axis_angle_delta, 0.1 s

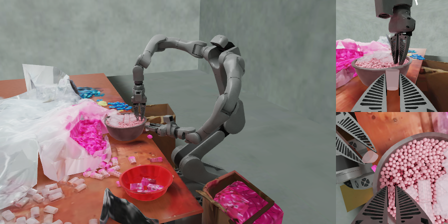R 496 -175 125, 1 5 -100, 95 -31 0, 19. L 465 -64 110, 49 -87 -10, -87 -49 -1, 33. Camera 983 1678 869, -33 -88 -34, -94 35 0

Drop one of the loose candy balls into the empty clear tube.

right position: 0.0 0.0 0.0; rotation: 0.08 -0.42 0.91 0.2; gripper: 1.2
left position: 0.0 0.0 0.0; rotation: -0.68 0.73 0.06 0.1; gripper: 2.3
